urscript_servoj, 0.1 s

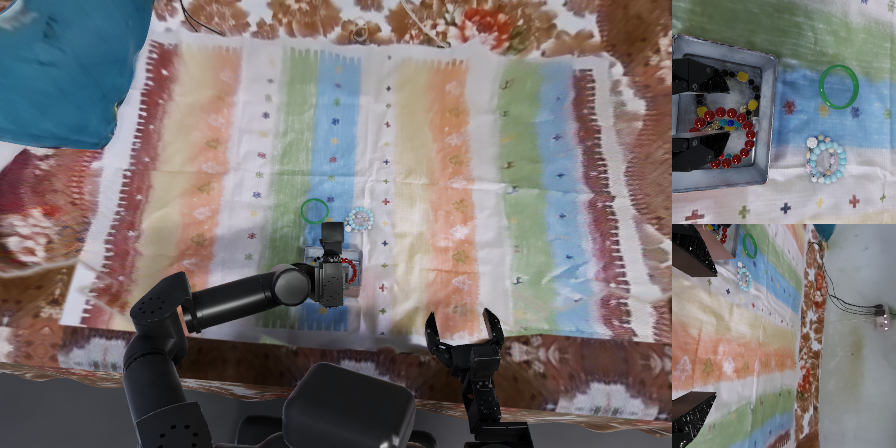R joints 45 -11 -6 -148 -10 25 3, 372 -227 198, 94 14 -30, 16 -99 3, 82. L joints -57 32 -81 -99 120 13 76, 462 56 60, 38 4 -92, 10 -100 0, 9. Camera 54 33 1357, 38 1 -92, 8 -100 2
servoj([0.7818, -0.1853, -0.1086, -2.5799, -0.1710, 0.4332, 0.0601]) # right
rq_move(0) # right
servoj([-1.0009, 0.5531, -1.4200, -1.7227, 2.1012, 0.2301, 1.3268]) # left
rq_move(226) # left

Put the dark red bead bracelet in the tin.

servoj([-1.0007, 0.5479, -1.4254, -1.7025, 2.1026, 0.2374, 1.3136]) # left
rq_move(255) # left
